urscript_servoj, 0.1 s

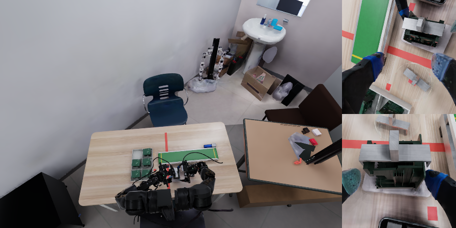R joints 35 24 -75 24 -16 40 60, 240 -69 43, -4 85 -53, 100 5 -1, 79. L joints -16 -31 61 106 -6 -11 47, 239 -8 122, 43 -45 -78, -90 -26 -34, 59. Camera -148 -29 1396, 57 -1 -82, -7 -100 -3
servoj([0.6192, 0.4208, -1.3169, 0.4152, -0.2782, 0.6895, 1.0394]) # right
rq_move(40) # right
servoj([-0.2817, -0.5462, 1.0618, 1.8538, -0.1100, -0.1984, 0.8264]) # left
rq_move(94) # left

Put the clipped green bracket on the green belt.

servoj([0.5816, 0.5890, -1.2412, 0.7094, -0.1778, 0.7590, 0.8608]) # right
rq_move(38) # right
servoj([-0.0583, -0.7352, 0.9321, 1.9411, -0.1677, 0.0592, 0.6743]) # left
rq_move(48) # left
